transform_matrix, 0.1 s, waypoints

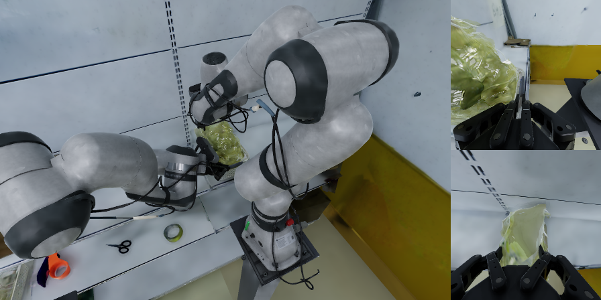R 409 -360 197, 25 -6 -97, 4 -100 7, 81. L 262 -352 90, 5 -81 -59, -100 -6 0, 10. Camera -307 -83 874, 62 -29 -73, -42 -91 0
right matrix: 0.968 0.039 0.248 0.409 0.055 -0.997 -0.057 -0.360 0.245 0.069 -0.967 0.197; gripper: 0.081
left matrix: 0.032 -0.998 0.052 0.262 -0.586 -0.060 -0.808 -0.352 0.810 -0.005 -0.587 0.090; gripper: 0.010

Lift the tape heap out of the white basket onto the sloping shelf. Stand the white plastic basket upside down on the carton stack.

right matrix: 0.967 0.048 0.250 0.408 0.062 -0.997 -0.049 -0.360 0.247 0.063 -0.967 0.194; gripper: 0.041
left matrix: 0.031 -0.998 0.048 0.260 -0.583 -0.057 -0.811 -0.353 0.812 -0.003 -0.583 0.090; gripper: 0.000
